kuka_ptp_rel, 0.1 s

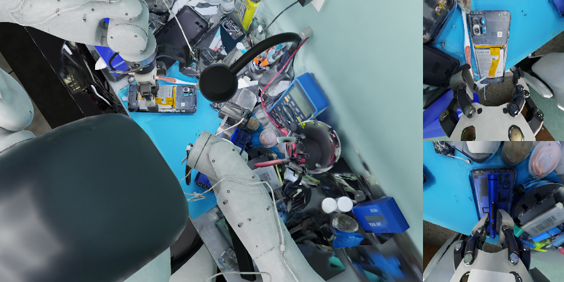R joints -24 -71 -3 -101 -25 57 71, 303 18 29, 14 9 -99, 48 -88 -1, 15. L joints 64 -23 -43 -116 12 1 -67, 260 236 55, -8 -33 -94, -54 -78 32, 85. Camera 190 -96 1269, 9 13 -99, 82 -58 0

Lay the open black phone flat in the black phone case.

R: GRIP(1.0)
L: PTP_REL {A1 0.13, A2 -0.29, A3 0.23, A4 0.24, A5 0.32, A6 -0.04, A7 0.19}
L: GRIP(85.1)
